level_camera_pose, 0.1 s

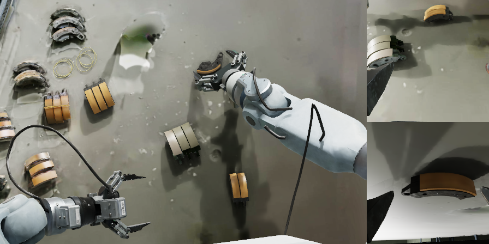R 69 1320 386, -37 74 56, -83 0 -56, 101. L -81 1210 27, 80 58 16, 13 10 -99, 101. Camera 1331, 0 99 17, 100 0 0
R517830346463574556417500444101 L480803257580558516513510401101

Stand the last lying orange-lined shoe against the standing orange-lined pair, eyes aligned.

L480802257580558516513510401101
